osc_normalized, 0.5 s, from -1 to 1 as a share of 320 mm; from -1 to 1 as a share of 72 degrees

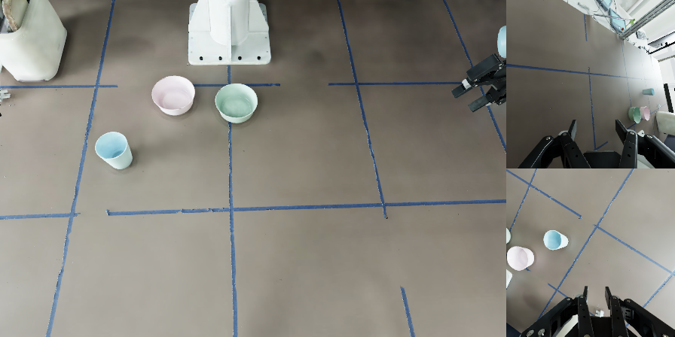R 446 -509 211, -13 3 -99, 52 -85 -9, 38. L 434 529 213, 13 -56 -82, -7 -83 55, 78. Camera 854 -7 804, -41 7 -91, 6 100 5

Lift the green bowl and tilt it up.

[-0.021, 0.417, -0.047, 0.031, 0.017, 0.156, 0.14, 0.001, -0.394, -0.006, -0.219, 0.004, 0.052, -0.77]
